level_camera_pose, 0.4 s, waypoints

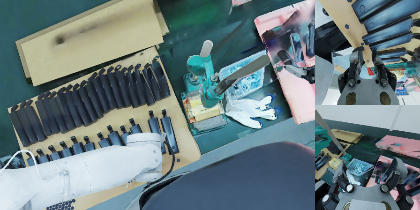R 369 826 337, -69 25 68, 71 1 71, 120. L -27 1009 56, 0 100 1, -8 -1 100, 22. Camera 1056, 0 98 22, 100 0 0
R592707334431525568571501571120 L493752264500600501492499600022

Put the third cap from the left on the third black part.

L493754259500600500515500599022
